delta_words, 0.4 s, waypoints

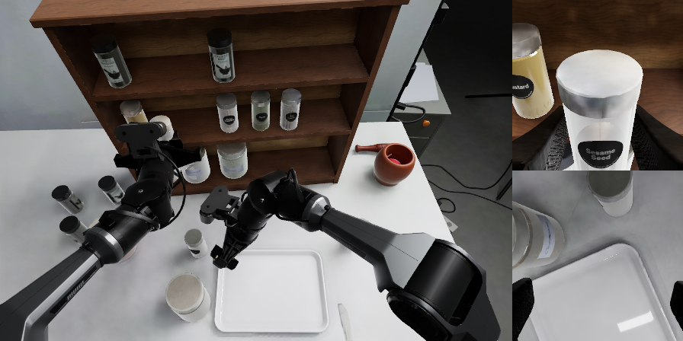R -67 634 260, -39 92 -3, 42 20 89, 99. L -203 485 434, -7 30 95, 100 0 8, 42. Camera 778, -2 81 58, 100 2 0

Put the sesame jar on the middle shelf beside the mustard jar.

R left 35 down 6 near 19 tipaway 5 ccw 20 tipleft 3 open 1 L up 6 away 1 tipaway 1 close 42
